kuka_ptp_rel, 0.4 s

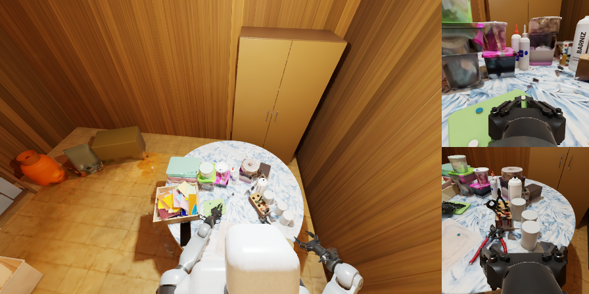R joints 83 -73 -85 117 4 -29 -78, 294 -459 199, 76 28 -59, 37 -93 3, 89. L joints 56 -75 -2 -79 -13 5 1, 577 27 20, 85 -42 -31, -44 -90 1, 11. Camera -45 54 1334, 69 -1 -72, 0 -100 1

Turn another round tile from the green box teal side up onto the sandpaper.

L: PTP_REL {A1 -3.82, A2 2.74, A3 3.20, A4 -8.99, A5 0.50, A6 22.04, A7 -1.53}
L: GRIP(6.3)
